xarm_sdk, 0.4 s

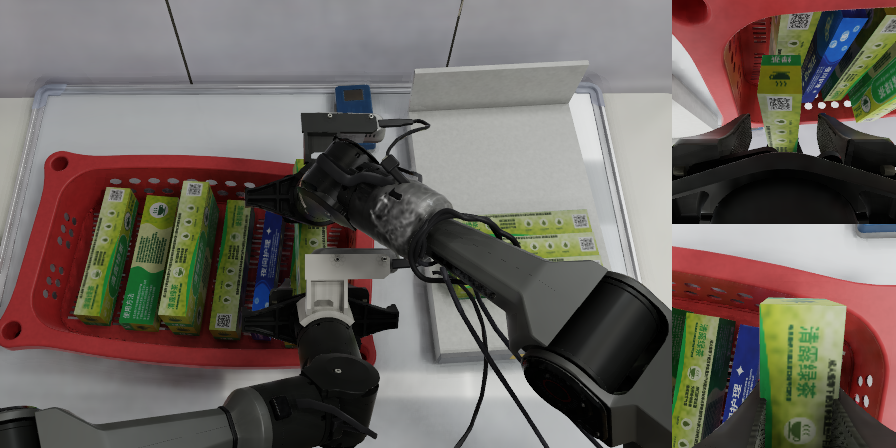R 386 21 138, 38 15 -91, 5 -99 -14, 26. L 270 18 145, 70 11 -70, -2 99 12, 54. Camera 7 0 868, 43 -1 -90, -3 -100 0
right.set_servo_cartesian([386.3, 21.1, 138.4, -171.1, -22.4, -0.6])
right.set_gripper_position(225)
left.set_servo_cartesian([270.2, 17.9, 144.6, 170.1, 44.4, 174.4])
left.set_gripper_position(462)

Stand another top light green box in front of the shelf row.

right.set_servo_cartesian([379.2, 14.3, 151.4, -171.1, -19.5, 1.8])
right.set_gripper_position(78)
left.set_servo_cartesian([258.1, 82.6, 155.1, 172.8, 41.8, 170.1])
left.set_gripper_position(466)
